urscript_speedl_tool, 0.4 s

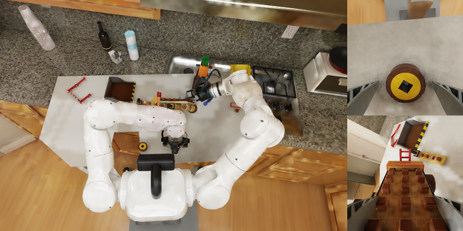R 75 858 566, -86 50 2, 47 79 40, 78. L 33 1047 383, 0 100 0, -100 0 5, 75. Camera 1085, 2 88 48, 100 -2 0

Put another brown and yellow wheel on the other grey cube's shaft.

speedl(in_tool([0.000, 0.000, 0.000, 0.00, 0.00, 0.00]), a=5) # right
rq_move(148) # right
speedl(in_tool([0.001, 0.000, 0.008, 0.00, 0.00, 0.00]), a=5) # left
rq_move(44) # left
